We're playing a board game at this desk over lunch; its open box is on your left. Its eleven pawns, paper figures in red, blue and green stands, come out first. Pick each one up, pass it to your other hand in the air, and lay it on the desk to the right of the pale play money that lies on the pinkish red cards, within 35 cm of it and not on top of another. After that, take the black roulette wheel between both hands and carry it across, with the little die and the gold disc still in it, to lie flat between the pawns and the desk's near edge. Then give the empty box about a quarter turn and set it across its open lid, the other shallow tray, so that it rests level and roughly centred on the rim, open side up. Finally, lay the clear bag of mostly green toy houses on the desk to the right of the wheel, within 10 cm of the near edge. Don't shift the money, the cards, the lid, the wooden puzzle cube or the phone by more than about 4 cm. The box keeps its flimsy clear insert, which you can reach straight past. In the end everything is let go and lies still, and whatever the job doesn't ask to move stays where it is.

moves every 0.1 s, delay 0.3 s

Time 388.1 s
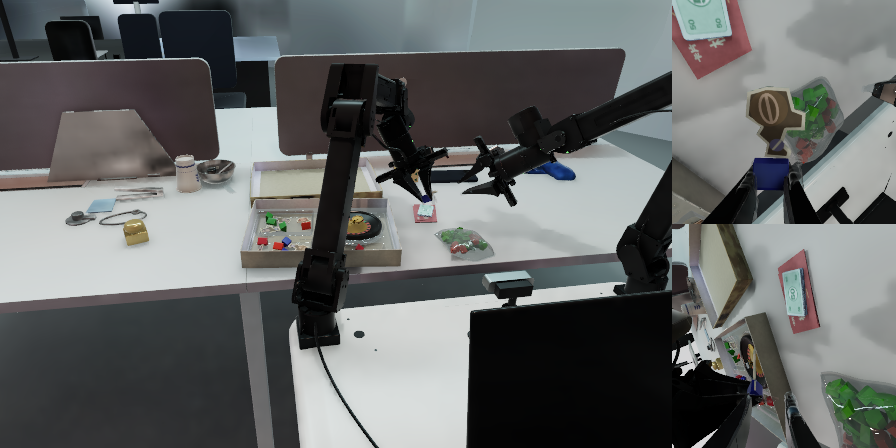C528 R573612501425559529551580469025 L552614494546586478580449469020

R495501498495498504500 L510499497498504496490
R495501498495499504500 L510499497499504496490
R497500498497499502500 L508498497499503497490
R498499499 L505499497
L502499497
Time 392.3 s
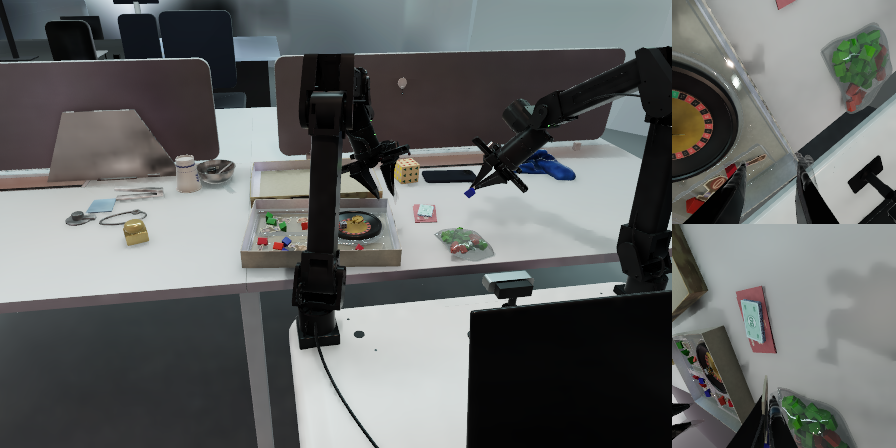C528 R585616512439578510575562475005 L524610488536591480584459464034

R530504501499491488496 L463504492504499508500
R529504501499492488496 L463505492504499508500
R529504502498492488496 L463505492504499507500
R529504502498491488496 L463506492503499507500
R530504501498491488496 L463506491503500508500
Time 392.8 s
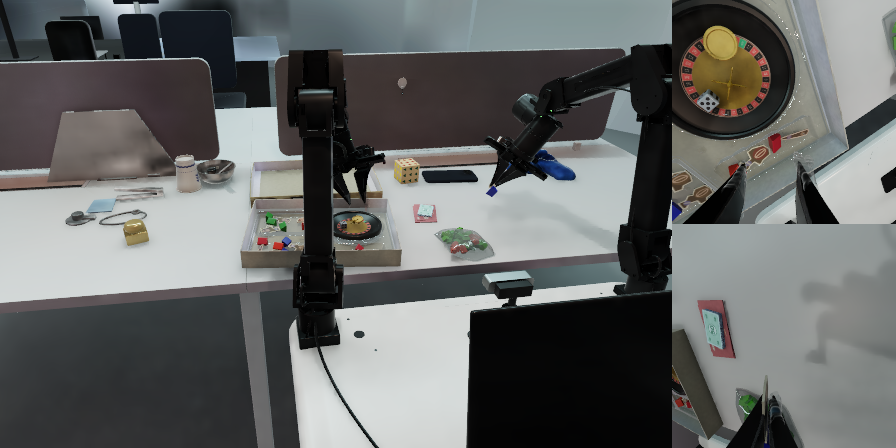C528 R598617516453588505587547485005 L508611484527595486589470465034

R530504501498492488496 L464506491503500508500
R530505501498492488496 L464506491503500508500
R529506502498492489496 L463506491503499508500
R529506502498491489496 L463507491503499508500
R528506502498491489496 L464507491503499508500
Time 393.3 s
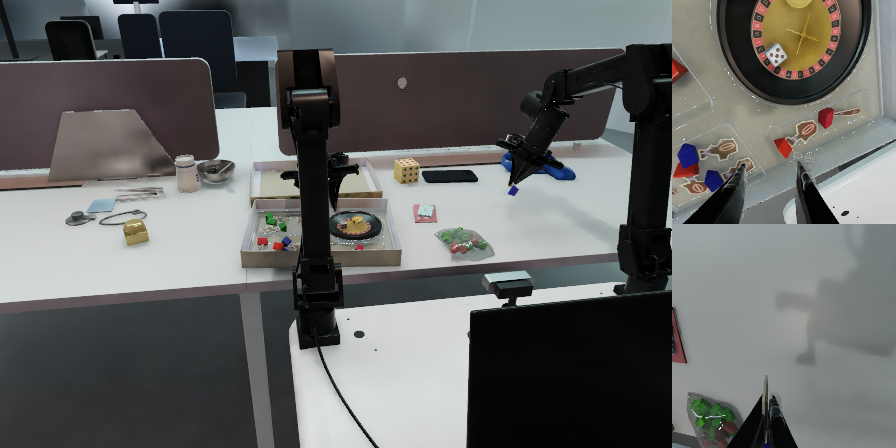C528 R611618520470595501595530495005 L492614479518598490592480465034

R526506500498492489496 L467507492503500508500
R518505498498495492496 L476505495502500506500
R515505498498495493496 L481505496502500505500
R513506498498495494496 L482505496502500505500
R513506498498496494496 L482505495502499505500
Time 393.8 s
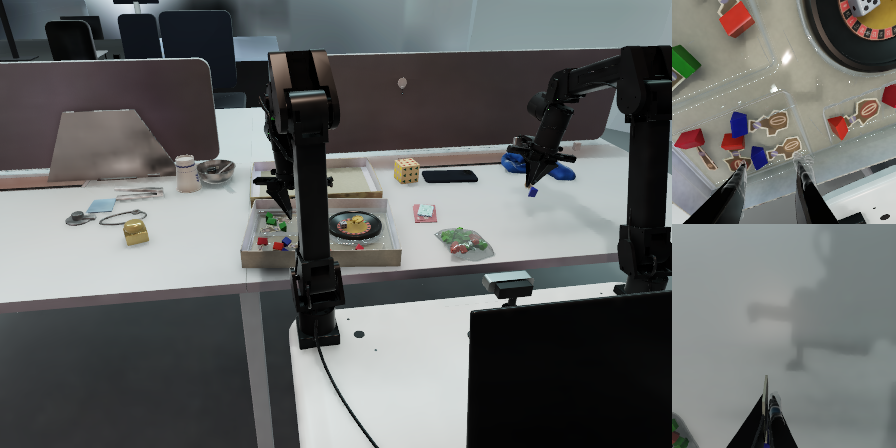C528 R623620524485599499599515506005 L478617475509599495594489467034

R511505497498496495496 L485504496501499505500
R506503497498497497496 L490502498500500503500
R504504497498498497496 L492502498501500503500
R504505497498498496496 L491504498501499504500
R504506496498497495496 L490505498501499504500
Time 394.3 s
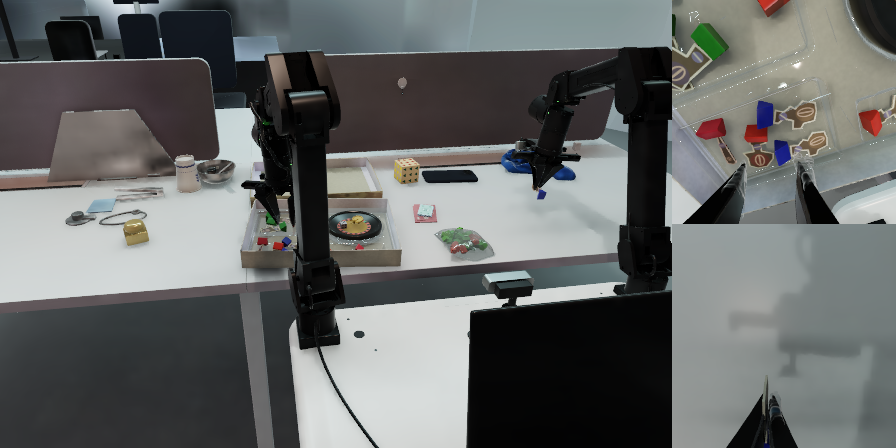C528 R627622525493600498599507511005 L473619474506600497594494467034

R504506496498496495496 L490504498501499504500
R504507496498496496496 L490504497501499504500
R503506495498497497496 L492503498501499504500
R501504494498499498496 L495502499500500503500
R501502494 L496500499
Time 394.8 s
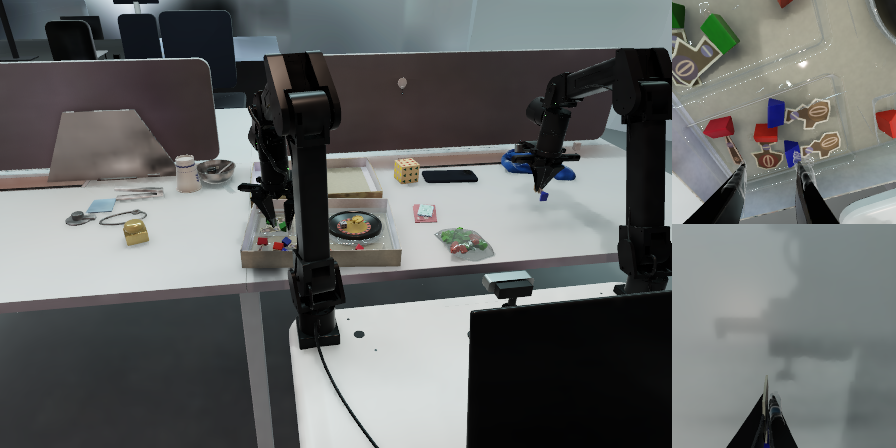C528 R629624526499600499599501515005 L471621473503600499594497467034

R501501494 L497500499
R500501495 L497500499
R500501494 L497500499
R501501495 L498500499
R501500496
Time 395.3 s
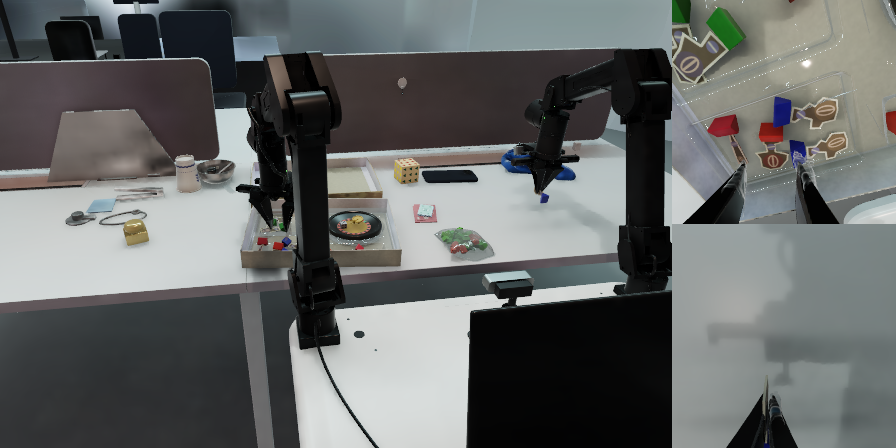C528 R629624526500600499599500516005 L470621473501600499595498467034

hold
hold
hold
hold
hold
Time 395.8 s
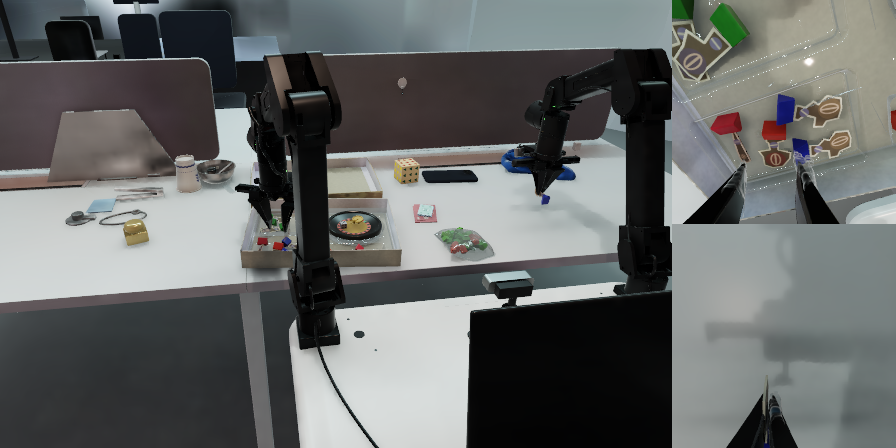C528 R629625524501600497599500516005 L469621473500600499595499467034

R500509500 L499513500
R500519500 L498526500
R499521502 L499529500
R499519503 L498524502
R500514503 L499515502
R500510502 L499511502
R500506502 L500506501
R500504502 L500504500
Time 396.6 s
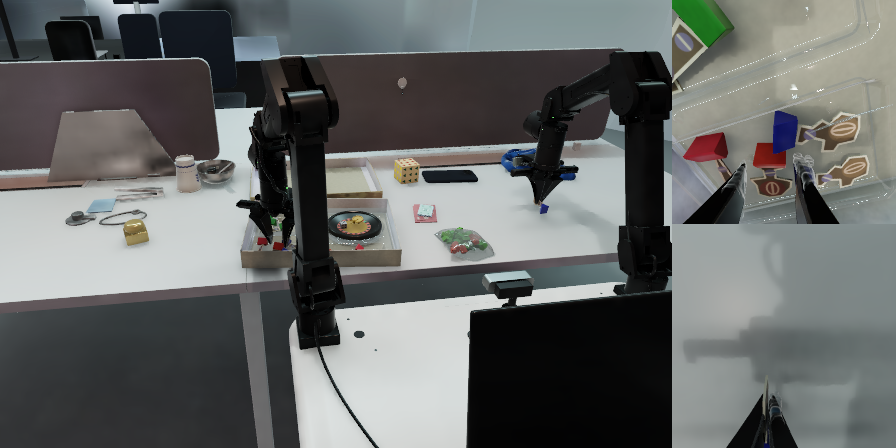C528 R629632524501600497599500516005 L469631472500600499595499468034

R500503501499500500520 L500502500500501500475
R499503501499500500520 L500502500500501500475
R499502501500499500515 L500502500500500500486
R500502501 L500501500500500500490
R500501502 L500501500500500500490
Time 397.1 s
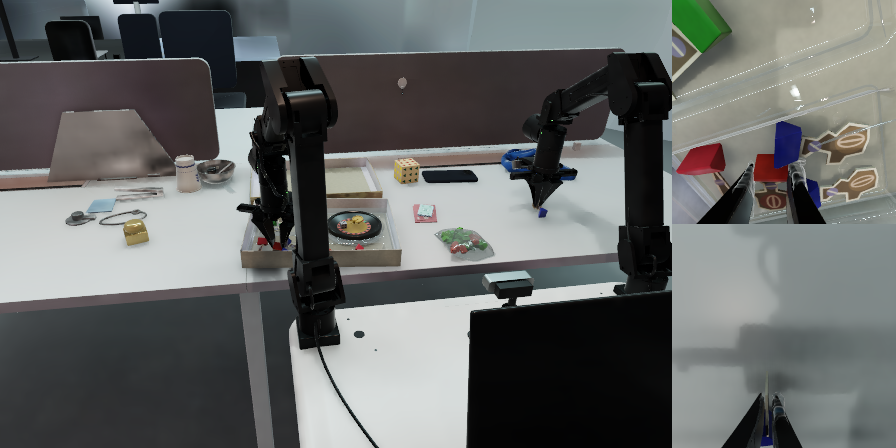C528 R629633524501600497599500516022 L469633473500600499595500468020

L500501500499500500490
hold
R500486500 L500487500
R500472500 L500473499
R490465493502503506500 L513463502499501496490
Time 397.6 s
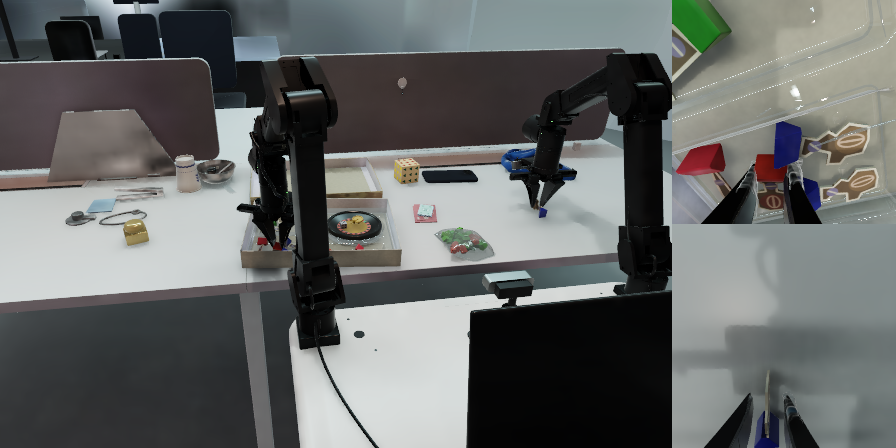C528 R629633524501600497599500516023 L469633473500600499595500468020

R480465485503506511500 L527462503497502493490
R471475480503507514500 L538472504496502491490
R469484479503507513500 L541481504496500492490
R473489483503507511500 L536488504496499493490
R473489485504507511500 L535491505496499493490
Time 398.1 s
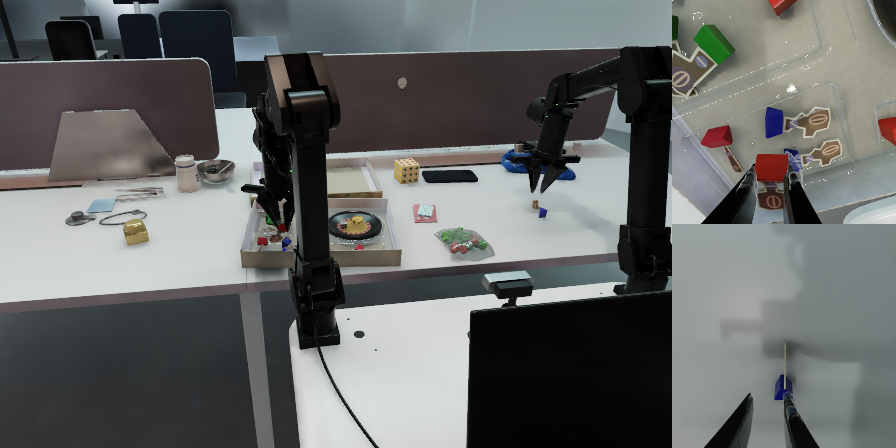C528 R624620521491600501599508512023 L476620475504600497593495464020

R472490484504507512500 L537492506496500493490
R473491485504506511500 L536493506497500493490
R472492486504507511500 L536493505497499493490
R471492485504507512500 L538494506496499493490
R472492486504506512500 L536494506496500493490
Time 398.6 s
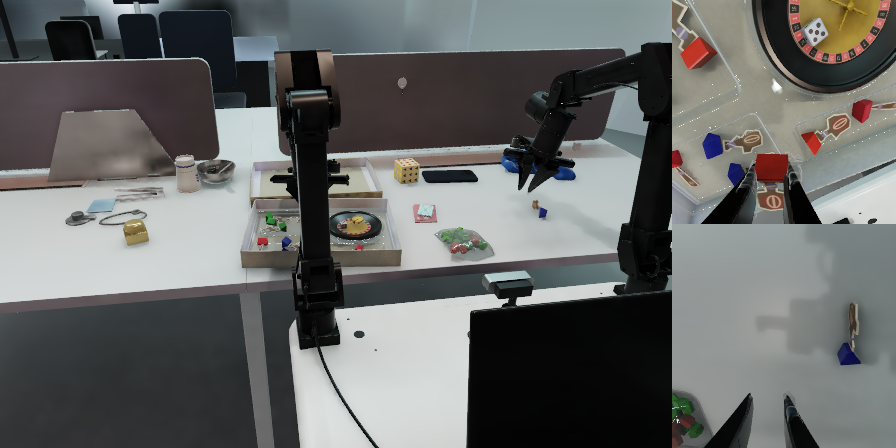C528 R612616512477597507597523504023 L492616479514599493591485462020

R472492487504507512500 L536495505496500493490
R470493486504507512500 L538495506497500493490
R472493486504506511500 L536495505497500493490
R471493487504507512500 L536495506497499493490
R470493486504507512500 L538495506496499493490
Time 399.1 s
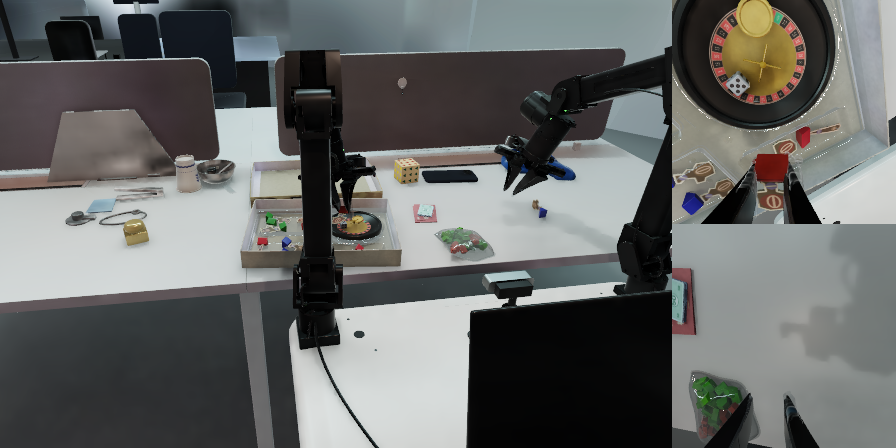C528 R600614503464592516593537497023 L508615483522597488589475461020

R472493487504506511500 L536496505496500493490
R472493489505507511500 L536496505496500493490
R471494488505508512500 L538496506496500493490
R473494489504507511500 L536496505496500493490
R473494490504507511500 L536496505496500493490
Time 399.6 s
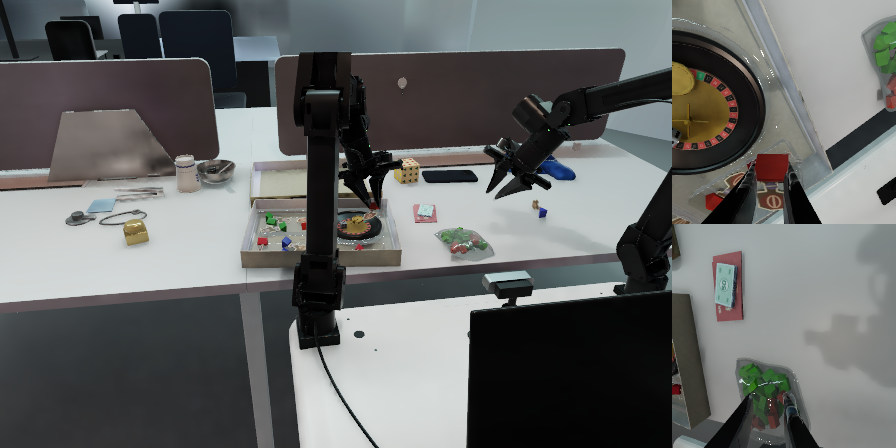C528 R588613495452584524586551493023 L524615487531594484586466461020

R471494490505508512500 L538496507496500493490
R472494490505507512500 L537496505496500493490
R474494493505508512500 L533496504496500493490
R477494495505507511500 L528496504497500494490
R479494496504506510500 L525496502497500494490
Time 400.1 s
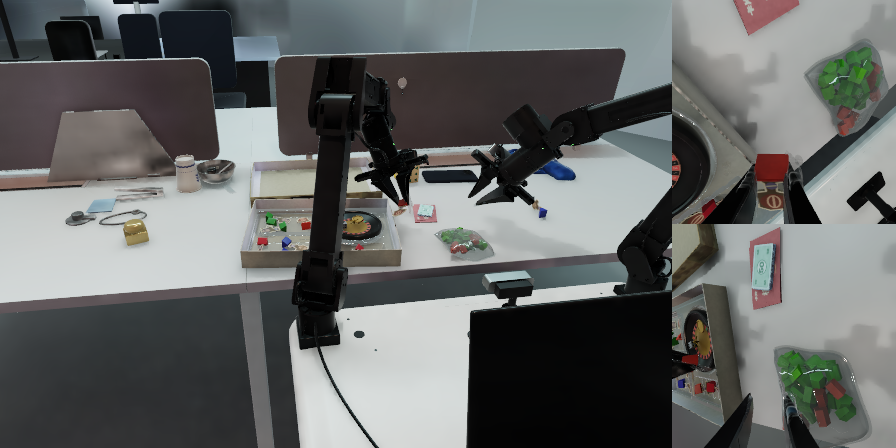C528 R575612487442575533576564489023 L541615490539590479581456461020

R483494498503506509500 L521496501497500495490
R486497500503505508500 L518496502497500495490
R489498502503505507500 L515496501497500495490
R490498502503504506500 L513495499497500496490
R491497502503504506500 L512495499498500496490
